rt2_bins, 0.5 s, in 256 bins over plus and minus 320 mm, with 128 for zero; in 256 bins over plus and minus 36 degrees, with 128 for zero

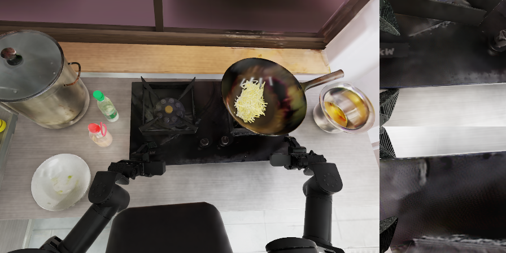R 376 -538 84, 40 -9 -91, 92 3 40, 84. L 354 54 96, 38 -41 -83, -92 -4 -40, 83. Camera 142 -9 1076, 33 -8 -94, -3 -100 8

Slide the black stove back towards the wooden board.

0 130 129 128 128 129 127 40 131 129 129 128 130 127 48
